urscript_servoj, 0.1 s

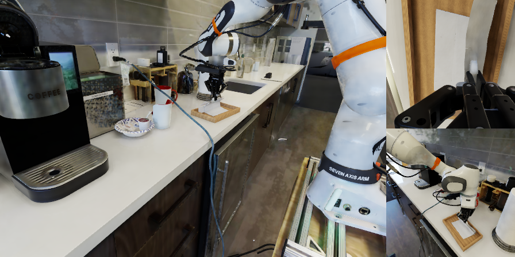R joints -7 29 -26 -101 13 129 56, 570 -329 77, -2 -3 -100, 100 -9 -1, 9. Camera 86 638 375, 48 -77 -41, -83 -55 6
servoj([-0.1169, 0.5072, -0.4452, -1.7672, 0.2351, 2.2530, 0.9830])
rq_move(229)

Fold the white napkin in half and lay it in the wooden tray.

servoj([-0.1513, 0.5487, -0.4243, -1.7053, 0.2748, 2.2296, 0.9552])
rq_move(254)
